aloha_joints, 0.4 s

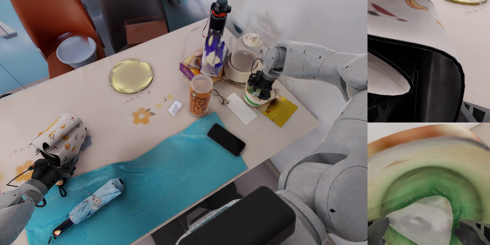R joints -158 21 118 -71 33 9 54, 363 -532 40, -1 0 -100, 92 -39 -1, 62. L joints 169 33 -109 -69 -108 -22 -38, 504 346 56, 60 -57 -56, -60 -78 16, 39. Camera 114 33 786, 36 -21 -91, -49 -87 0
[2.951, 0.573, -1.902, -1.210, -1.885, -0.385, -0.660, 0.50, -2.753, 0.370, 2.065, -1.242, 0.584, 0.161, 0.946, 0.78]

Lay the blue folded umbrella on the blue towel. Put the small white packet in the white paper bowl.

[2.946, 0.574, -1.886, -1.214, -1.888, -0.390, -0.650, 0.58, -2.751, 0.365, 2.066, -1.244, 0.581, 0.154, 0.941, 0.77]
